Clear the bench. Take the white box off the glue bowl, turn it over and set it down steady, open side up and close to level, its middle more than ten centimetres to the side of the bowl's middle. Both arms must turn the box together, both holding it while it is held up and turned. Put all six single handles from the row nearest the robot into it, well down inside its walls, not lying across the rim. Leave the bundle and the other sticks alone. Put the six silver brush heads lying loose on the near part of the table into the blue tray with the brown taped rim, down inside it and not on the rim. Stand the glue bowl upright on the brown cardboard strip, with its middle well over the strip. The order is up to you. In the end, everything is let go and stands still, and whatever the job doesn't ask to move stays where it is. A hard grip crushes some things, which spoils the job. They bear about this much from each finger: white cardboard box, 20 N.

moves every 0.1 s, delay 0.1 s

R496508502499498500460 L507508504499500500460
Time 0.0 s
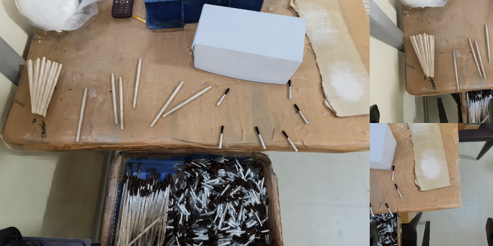C568 R593564298503588548600500495098 L416564306499588548600503495098

R493516504499496500460 L513516508498500500460
R488524505499494500460 L520524512497500499460
R485527504499493500469 L522527514497498499471
R485521502500493499481 L520525513496497500483
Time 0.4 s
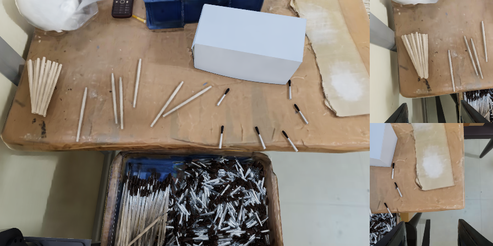C568 R591571300501589545600500498040 L421570309501589545600503492040

R485521502500493499495 L521526513496496500500
R484524504501492499500 L521527515497496500500
R483528504500491499500 L523530515497496500500
R488518501500494499500 L514520510497496500500
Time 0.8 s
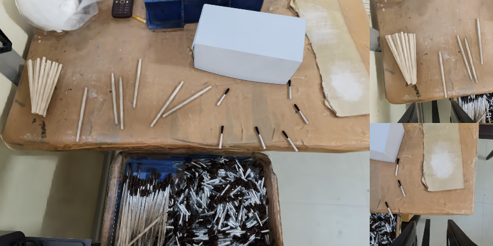C568 R587580302498590544600500505029 L429579313501591541600502492030

R488518500500494499500 L515520509497496500500
R487520503501493499500 L518522512499497500500
R483528503500491500500 L525530514497498500500
R488518501500493500500 L516523509497497500500
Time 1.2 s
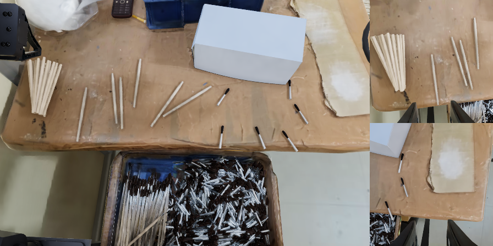C568 R583589304495590542599500512029 L436587316501593538600502492030

R487519501500493500500 L516522509498497500500
R485522505501493500500 L519522511499497500500
R482530504499491500500 L525529513497498500500
R487521501499494500500 L517523509497497501500
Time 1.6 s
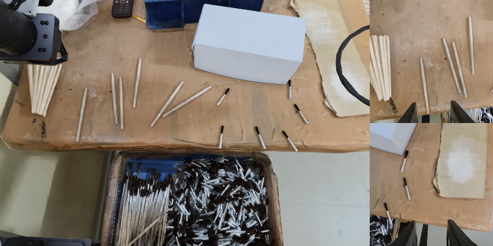C568 R579597305493590542598499518029 L443595319501594535600501493030

R486523501498493500500 L517523508498497501500
R483526503499492500500 L519523510499497501500
R480534504498490500500 L525530512498497501500
R485526501497493500500 L517524508497497501500
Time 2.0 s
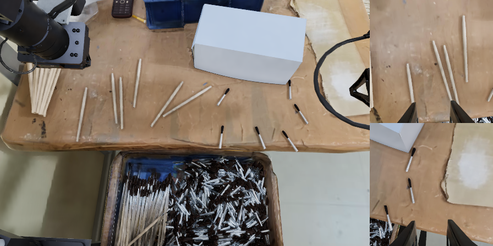C568 R575605307491591541597499525029 L450603322501595532600501493030

R485525500498493501500 L517524507498497501500
R483525503500492501500 L519525510499497500500
R480533501498490501500 L525532510
R484526498497492501500 L517526506498498501500
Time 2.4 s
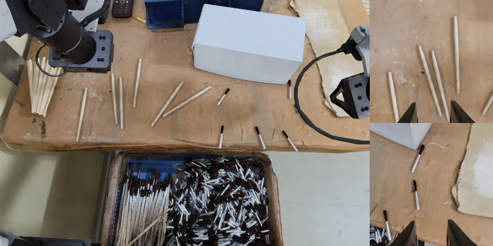C568 R571614308489591540595498531029 L457612325500596529600501494030

R484525498497492501500 L517525505498498501500
R482525501499491502500 L519525509
R480530500499490502500 L524530510499498501500
R482532497498491502500 L521533507498498501500
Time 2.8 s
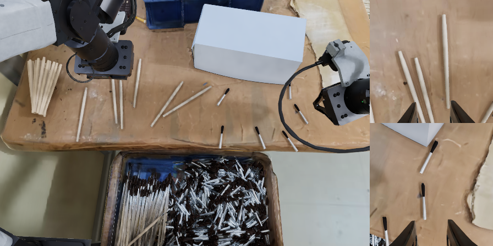C568 R567623309486592538593498538029 L463622327500596526600502494030

R485529497498493501500 L517529508
R488524497498494501500 L513520509502497500500
R491521496498496501500 L507518505
R493518496499497502500 L503518502
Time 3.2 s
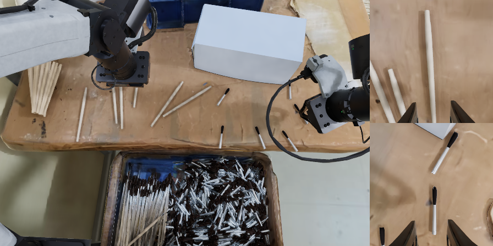C568 R564632309484592536590499543029 L468631329500597525600502495030

R494517496499497502500 L500518500
R494513496499497502500 L500515499
R496510498499499501500 L499511501
R498508500 L499509503
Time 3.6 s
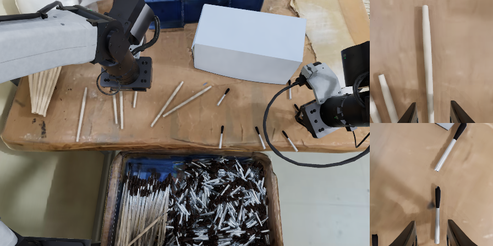C568 R564636308484592535590499543029 L468635329499597525600502496030

R500508502499501501500 L499509505500500500500
R502508502499502501500 L498510505
R503508502499503501500 L498510505
R502506501 L499507505
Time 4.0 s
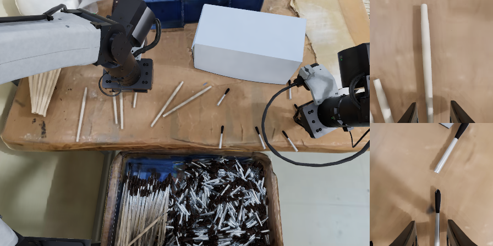C568 R563639309484592535590499543029 L469637329499597525600502496030

R502504500 L498505504
R502504499 L498504504
R502504499 L498503504
R502504499 L498503504
R502504499 L498503504
R502504498 L498503503
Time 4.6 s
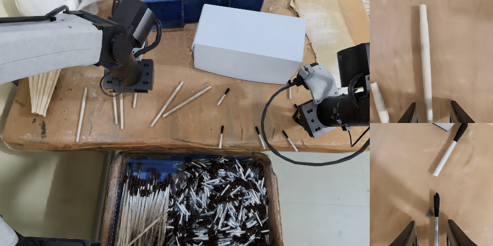C568 R563639310484592536590499543029 L469638330499597525600502496030

R502504498 L498503501
R501504498 L498503501
R501504498 L498503501
R501504497 L499503501
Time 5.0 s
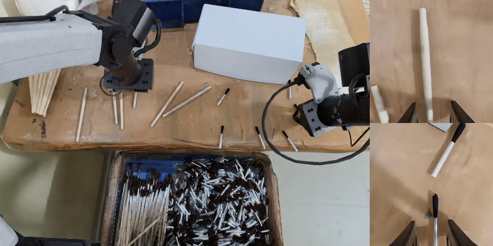C568 R563639310483592536591500542029 L469638330500597526600502495030

R501503497 L499503500
R501504497 L498503500
R501503497 L499503500
R501503497 L499503500
R501503497 L499503500
R501503497 L499503500
R500503497499500499471 L499503500499500500470
R500503497499500499471 L499503500499500500470
R501503497499500499492 L501501498498500500491
R502503497 L502500497498500500495
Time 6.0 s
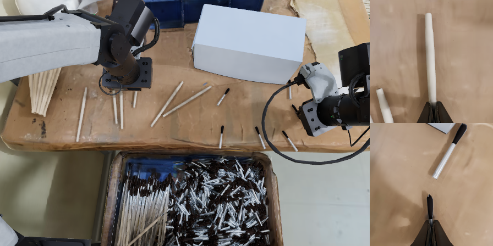C568 R563639310482592536591501542004 L468638331499596526600502496006

R502503497 L502500497498500500495
R502503497 L502500498498500500495
R501489501501500499497 L502496491
R501475506504500499497 L501492485
R500469510505500499497 L501490484
R497461509507500499497 L501489477
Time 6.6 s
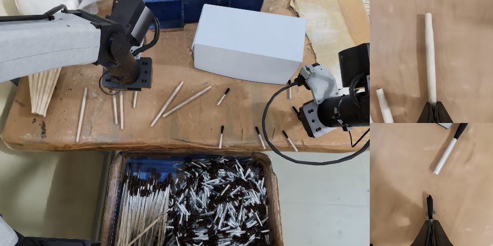C568 R563639308483593534591502542004 L468638331499597526600502496006

R494454509508500499497 L501488472
R483454502509499500497 L502488469
R473458497509499500497 L504488470
R475467498508499501497 L505488478
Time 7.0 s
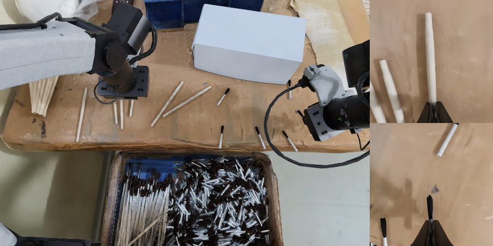C568 R563634304485594531591501541004 L466638324498597523600503496006

R475476492505500501497 L505488480
R474482485503500500497 L506488479502500498495
R474485484503500500497 L506488480502500498495
R474487481503501501497 L506489486503500498515
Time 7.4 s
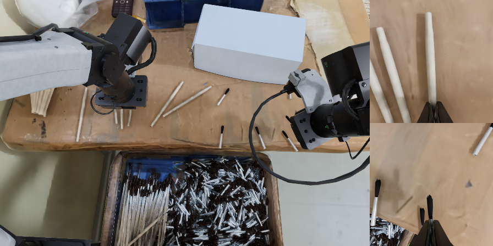C568 R554631299485594530590500544004 L466638318497597522600504496006

R473489477502501501497 L506490492503500497515
R476489480503501501497 L506490495503500497511
R474488481503502501497 L507488496503500497500
R472489479503502501497 L507487496503500497500
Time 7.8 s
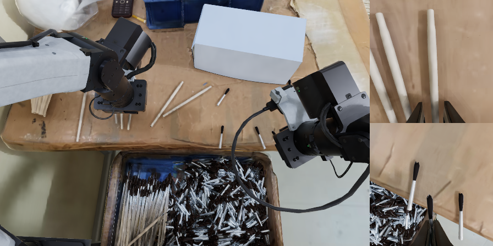C568 R546631290486595527589500545004 L465638316497597522600504496019

R476488483504502502497 L507486496503500497500
R478490485504502502497 L509472500505499496510
R477491485504502502497 L511458504507499494510
R474493483503501502497 L514445509509498492505
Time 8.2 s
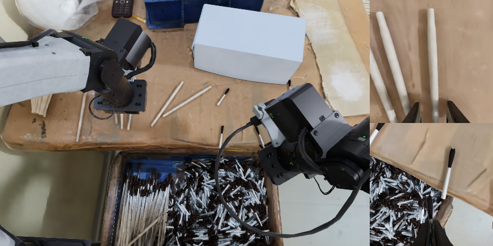C568 R539632283487595526589500546004 L465638315496598521600505496027

R471499481503502502497 L517437519510495488500
R469504480502502502497 L516436522508492485500
R475504485502503502497 L513448517506492486500
R475506488502504502497 L509454519505489484500
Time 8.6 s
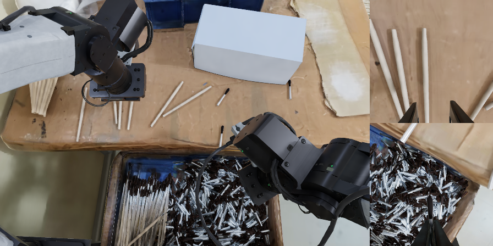C568 R530635275487596525588500548004 L467626319502597523600498500029

R471510488502503502497 L509455520504488482500
R475508490502502502497 L509458518505489484500
R474510491502502502497 L510462519504489483500
R470512493503502503497 L510466518503488482500
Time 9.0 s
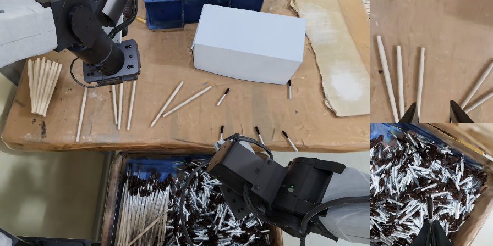C568 R524641270488596524589499546004 L468619325511596524598486511029

R473511493503501502497 L509469517503490484500
R472512495503502503497 L509473519503490483500
R467513497504502504497 L511474522503489481500
R469509498503501504497 L510476521503490484500
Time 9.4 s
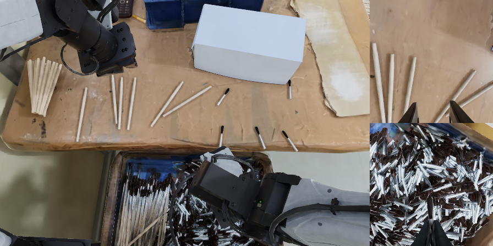C568 R519651267490597523589498546004 L468615330521594527594473521029

R466510499503501504497 L510475522503490483500
R459511500504501507497 L511473526504490481500
R461508500504500506497 L510474523505491483500
R465510498504500505497 L510474523504491482500
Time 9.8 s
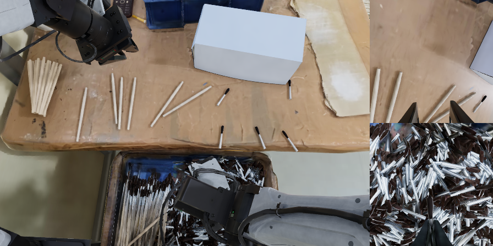C568 R514660264492597522589497545004 L468612337532590531586459530029

R460512499504500506497 L510474523504491481500
R462509500504500506497 L509476520504492483500
R466508499503500505497 L508477518504492483500
R466505500504500506497 L509477516504493484500
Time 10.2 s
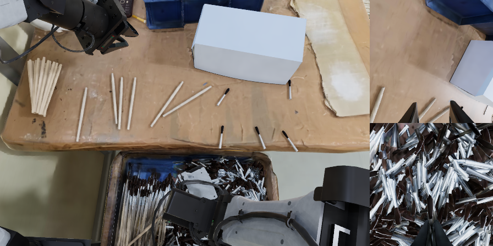C568 R509669262492597522589497545004 L469609344541583538576446536029

R464505501504500507497 L507481513502493485500
R468502501504500506497 L506487508501494487500
R470499501504500506497 L506489506500495489500
R471496501504499506497 L505492502499496490500
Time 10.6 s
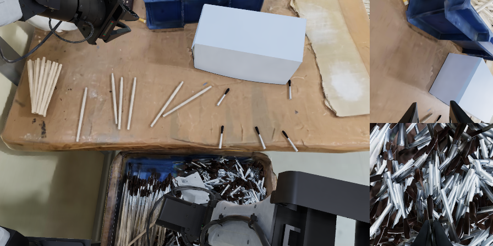C568 R505674260492597522590497544004 L470605350549575545566435538029

R472495502504499506497 L504494501499496491500
R472495502503499506497 L503494501500497492500
R472495502503499506497 L504494500500497493500
R472496502503499506497 L504494501500497493500
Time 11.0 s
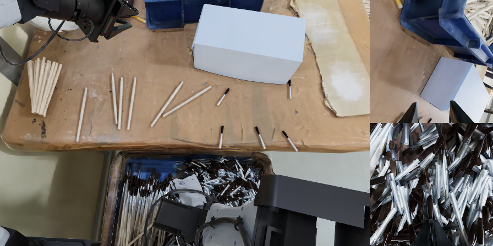C568 R503677260492597523590497543004 L470604352552571547560430540029

R472496501503498506497 L504494500500498493500
R476495500503498505497 L503495499499498495500
R480494500503498504497 L503496497499499496500
R482494499502498504497 L503495496499500497500
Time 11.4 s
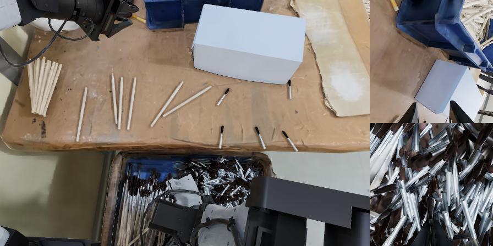C568 R501678260490597524590499543004 L470604353553569549556428541029

R482494499502499504497 L503495496
R482494499502499504497 L503495496
R482493499501498504497 L503495497
R485493500501498503497 L502495498
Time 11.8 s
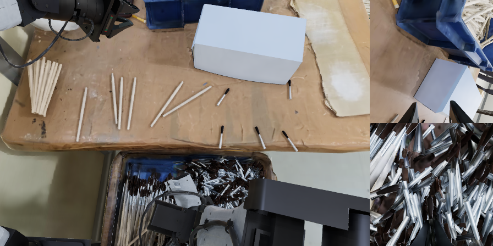C568 R500678260489596525590499544004 L470604353554569548555428542029

R488494501 L502494498
R492495501 L501494499
R496496500 L501494499
R499497500 L501494499
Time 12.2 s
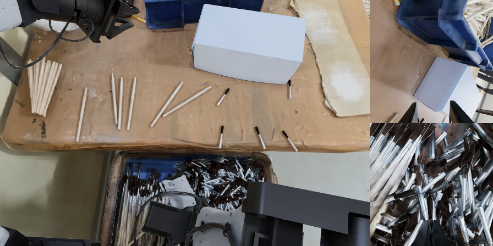C568 R496677260487596525590501544004 L471604352555569547554428543029

R499497500 L501494500
R499497501 L501494500
R498498501 L501494500
R498497501 L501495500
R498497501 L501496500
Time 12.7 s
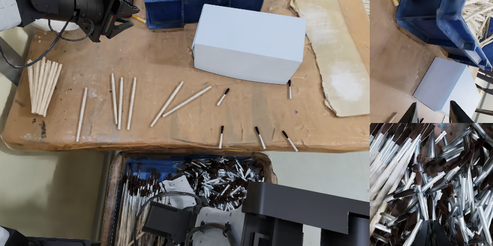C568 R497677260487596525590500544004 L471603352555569548554427542029

R499498501
R499498501
R498498501
R499498500
R499496501500501501540 L504503501499499498529
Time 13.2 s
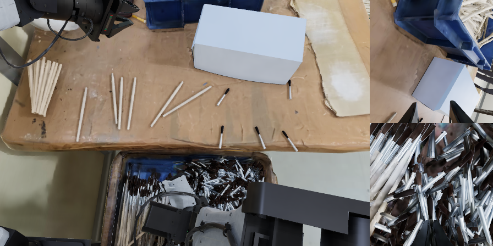C568 R497677260487596525589500545004 L471603352555568548554427542029

R499495501500501501540 L508507502499498496529
R505484501499505502540 L513513502497498494513
R511474501498509504517 L517521499494498493500
R518465502497513506508 L521527499492498492500
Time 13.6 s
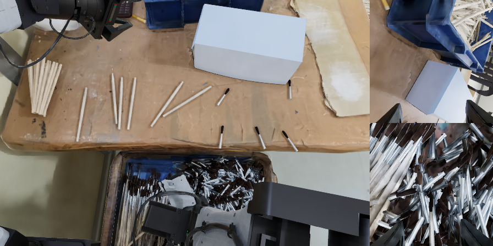C568 R496673260486596525590501544055 L472601354557564552550423541058

R526465501495516506500 L521533499490498491500
R528473503494516504500 L518537498488498493500
R529475505493517505500 L518540497487498493500
R531476506492518505500 L519538498489498493500
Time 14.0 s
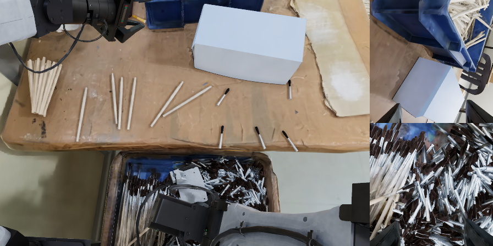C568 R500660261482595525594509533059 L477604355561560552542420543058

R531477506492517505500 L519537498489498493500
R530477508491518506500 L519540498488498493500
R532478510491518506500 L520540498488498492500
R530484509491517506500 L518539497489498493500
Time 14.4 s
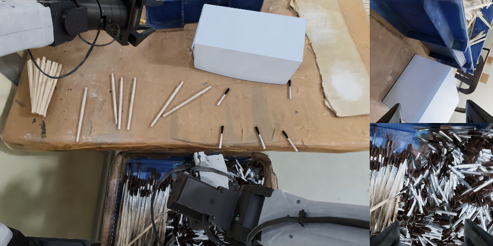C568 R508649265479595523597517517059 L483608357565556551534418547058

R529485511491517506500 L518540497488498493500
R532487512489517506500 L519539499488498492500
R529490510490515505500 L517538499489498494500
R527490511490515507500 L516537499489499494500
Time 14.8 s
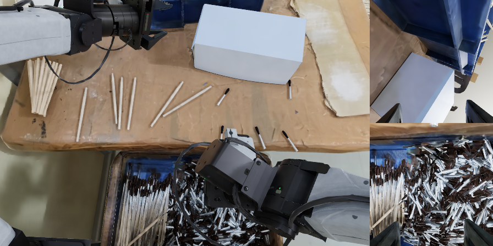C568 R516640271475594522597526498059 L488613358568552551525418551058

R529490512489515507500 L516534501489499494500
R527493511490514506500 L514532502490499495500
R525492512490513507500 L515528504492499495500
R525490515490514509500 L515522508494499495500
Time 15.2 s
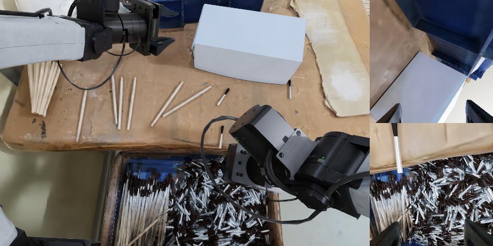C568 R524634278472594520593531480059 L491619358571551549520420556058

R521489514491512509500 L514519508495500495500
R518485518493512510500 L520519504496500497500
R518481521493513511500 L527518499496501498500
R514483520495511510500 L527517498497501499500
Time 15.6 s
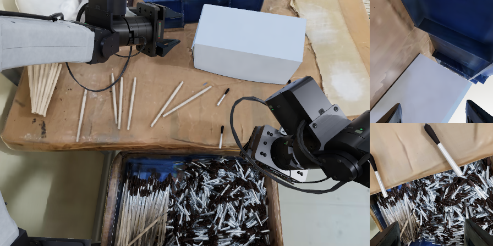C568 R534631283470594517586535462059 L495621359573549548516420559058

R515482522495511511500 L525517500
R518482523494513512500 L522517502498498501500
R516485521494511511500 L517517503498497502500
R516486521494511512500 L512515504498498502500
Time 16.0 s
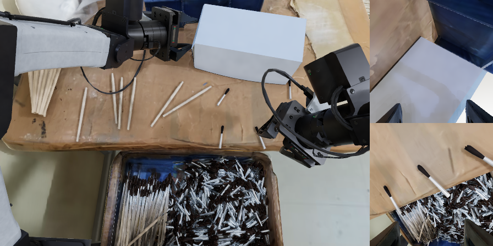C568 R541625291464592518575540447059 L503622357575549545516421559058

R518487522493512513500 L505514507498498502500
R515491519493511511500 L503514508499498501500
R516491520493511511500 L502516506498498502500
R519490523492513513500 L502517505498498502500
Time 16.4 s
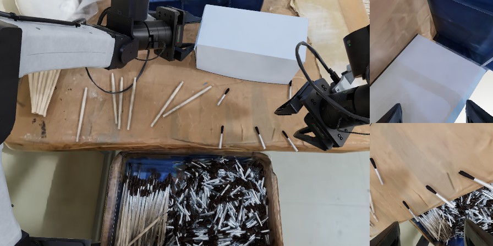C568 R548620297458589520563544435059 L504622357575548546516421559058

R516493521493512511500 L502514503
R516493522493513512500 L502507502
R519493524492515514500 L502501501
R516495521493513512500 L501499501
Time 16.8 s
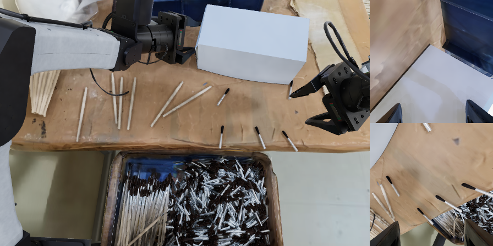C568 R555617304453586521549545426059 L505626358573551546516422561058

R516497524492514513500
R517497527491516514500
R515499523493513512500
R514503524492514513500
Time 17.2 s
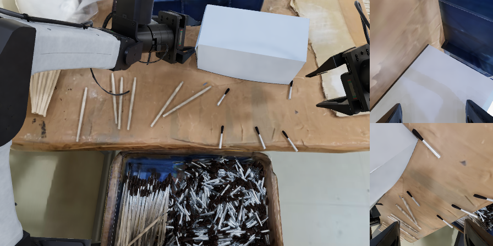C568 R562615313449582525533545417059 L505626358573551546516422560058

R514505529491516515500
R512506525492514513500
R510510527491515514500
R509512534492516515500
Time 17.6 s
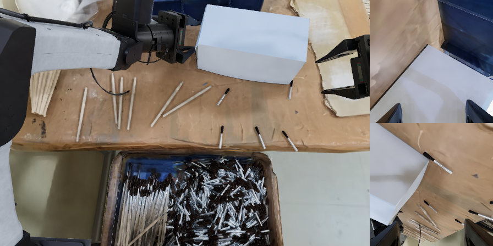C568 R567615320445579527517542411059 L505626358573550546516422560058

R508512531492514513500
R507517529490515514500
R506518533490516515500
R506517530492515514500
